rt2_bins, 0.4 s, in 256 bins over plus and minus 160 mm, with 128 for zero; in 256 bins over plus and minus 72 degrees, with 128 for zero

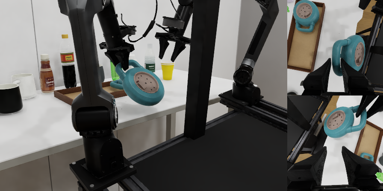R 186 -99 180, -5 49 -87, 93 35 14, 41. L 244 60 157, 6 -34 -94, -98 -18 0, 28. Camera -533 597 315, 75 -61 -27, -63 -77 0

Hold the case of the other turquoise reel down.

0 140 128 126 116 114 153 149 148 122 80 119 171 170 255
